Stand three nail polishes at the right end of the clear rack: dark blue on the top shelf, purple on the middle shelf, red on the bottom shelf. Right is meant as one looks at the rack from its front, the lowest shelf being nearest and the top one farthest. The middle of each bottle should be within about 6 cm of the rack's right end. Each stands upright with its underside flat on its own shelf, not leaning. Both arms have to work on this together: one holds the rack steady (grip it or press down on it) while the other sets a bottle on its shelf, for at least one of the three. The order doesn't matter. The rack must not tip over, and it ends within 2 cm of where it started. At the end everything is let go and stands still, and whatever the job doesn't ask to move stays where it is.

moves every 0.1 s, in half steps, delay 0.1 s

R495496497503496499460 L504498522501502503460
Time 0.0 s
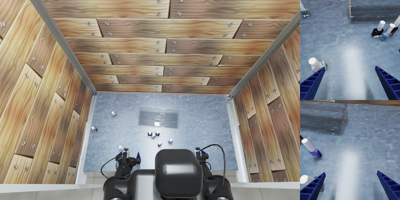C563 R570804308485557581599501517103e591741190 L464806305512559580599497487103e451743187

R489490495504494497460 L512498544503502508460
R487492491503492499460 L517494564504504504460
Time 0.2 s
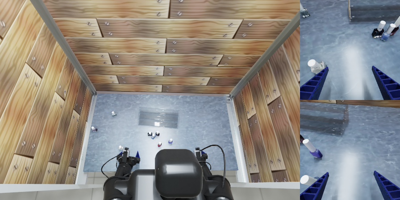C563 R570804308484556581598500519081e591740190 L465806308511559580599499487081e451746189

R485488495504492502471 L522496569503504499460e481556560
R486490493504492502483 L515494568503504499460e471550562
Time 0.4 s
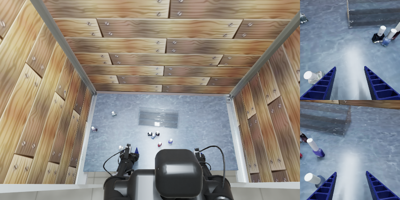C563 R568803307482555582598500521054e593739189 L467806314512559580599500486051e452751194

R484490492504492502493 L519494565503506499460
R484490492504492502500 L519496570503504499472
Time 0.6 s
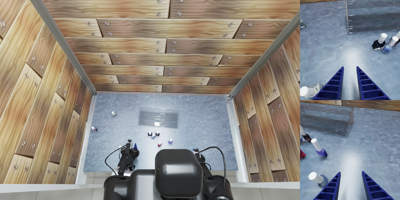C563 R567802307480554582597500523044e594738189 L468806319513558580599500484028e450755199

R483490494504492500500 L518494572503504499489
R483492494504492500500 L518494572e473534576
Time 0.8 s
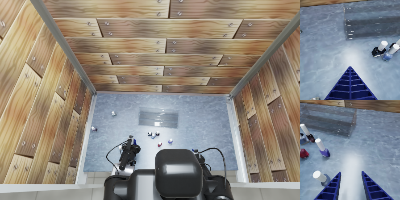C563 R566801306478553582597500526042e596737189 L470805326514557581598500483000e449760206

R482492491504492502500 L518494572503504499500e468528578
R483494489504492502500 L520496568504506502500
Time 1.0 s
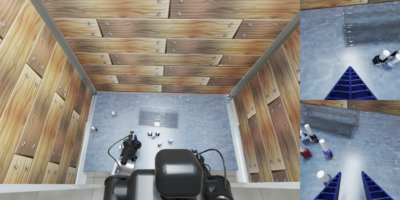C563 R564800305476552582596500529042e597736189 L471805333515557581598499482000e447763213

R483496489504492502500 L520498568503504499500
R483498489502492501500 L518496572503504499500
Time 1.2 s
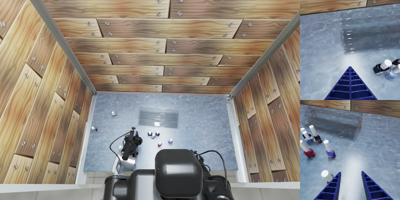C563 R562799304472550582595500532042e599735189 L474804342517556581598500479000e445766223

R483500489502492501500 L516494571e479510579
R482498491504492502500 L517496569503504499500e479504579
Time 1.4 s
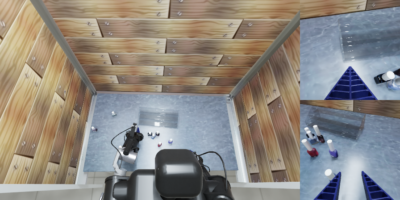C563 R560799304470549582594500535042e600734189 L476804349518555581598499479000e444768230

R481502488504492502500 L521496571504506502500
R483502489504492502500 L519496570502504501500
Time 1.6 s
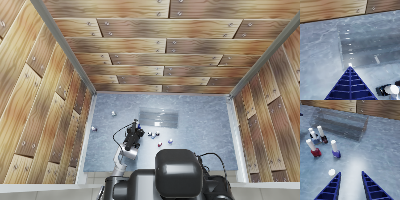C563 R559798303467547582593500537042e602733189 L478804356519554582597500477000e443768238

R483504489501492503500 L519496570503504499500
R482504491501492503500 L516496571503504499500e492492574
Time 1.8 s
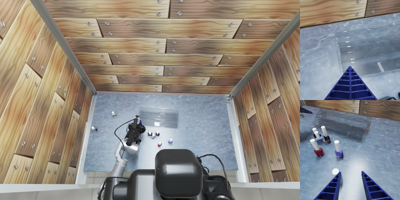C563 R557798302465546581592500540042e603732190 L480803363521554582597500475000e443769245

R482504491504492502500 L517496569503504499500e492488574
R484506492504492502500 L516498562
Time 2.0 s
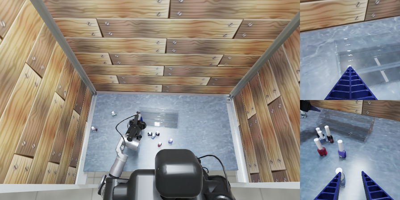C563 R555799301462545581591500542042e605732191 L481803370522553582597500474000e443768252

R486506493504492502500 L513504549500504500500
R487504494502494501500 L513504540
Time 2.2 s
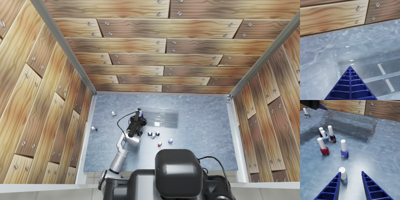C563 R554799300460544580589500545042e606732191 L483803376523552582596500473000e443767258

R489506495502496501500 L508502533
R493504496502496501500 L509500527501502498500
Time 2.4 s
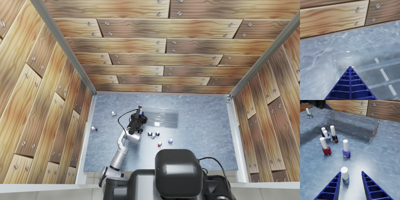C563 R553799300458543580589500546042e607732192 L484803380524552582596500472000e443766262

R495504497 L505500516
R493502496502496501500 L500508504
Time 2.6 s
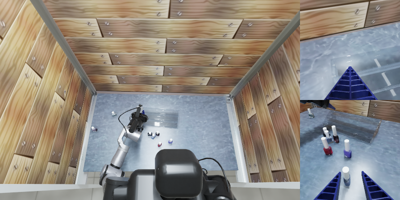C563 R552800299457543580588500547042e607732192 L485803382525552582596499472000e444765264

R493504496 L499514497
R493506496500496500500 L500514496e487496500
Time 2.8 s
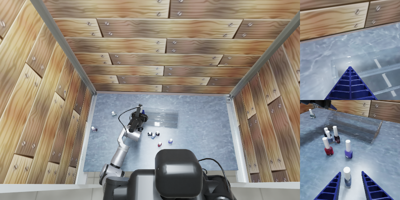C563 R552800299456542580588500548042e608732193 L484803382525552582596499471000e444765264

R493504496502496501500 L500514496499502502500e487496500
R493504496 L499512497
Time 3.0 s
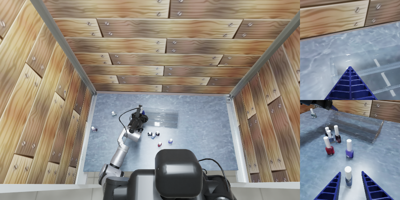C563 R551800299455542579587500549042e608733193 L484805382525552582596499471000e443765264

R494506495502496501500 L499510497
R493502496 L500512496
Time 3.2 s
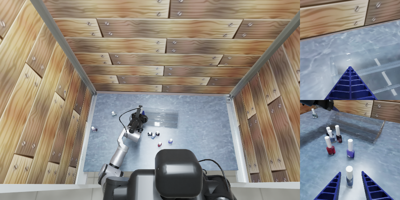C563 R550801298454541579586500550042e609733194 L484806382525552582596500471000e442765264

R496502498 L500510496
L500508496
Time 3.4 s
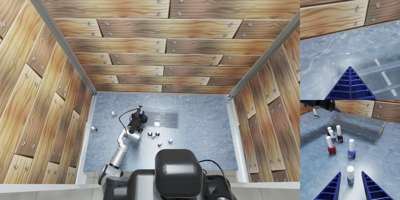C563 R550801298453540579586500551042e609733194 L484806382525551582596500471000e442765264

L500508496
L500508496
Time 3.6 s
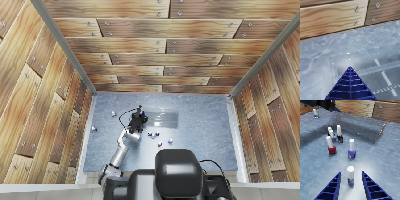C563 R550801298453540579586500551042e609733194 L484806382525551582596500470000e442765264

L500508496
L500508496
L500508496
L500508496
R494516508 L499508497
R489530517 L499508497
R487538522 L499508497
